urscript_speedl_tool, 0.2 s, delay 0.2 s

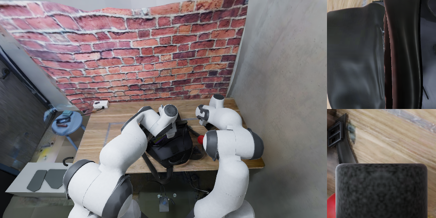R 334 983 686, 0 100 -1, 88 1 48, 70. L -16 832 569, -12 93 35, 29 37 -88, 20. Camera 1165, -2 76 65, 100 3 0

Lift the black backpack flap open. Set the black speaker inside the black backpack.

speedl(in_tool([-0.052, -0.057, -0.018, 0.02, -0.01, 0.17]), a=5) # right
rq_move(42) # right
speedl(in_tool([0.001, -0.036, 0.007, -0.21, 0.00, -0.01]), a=5) # left
rq_move(185) # left
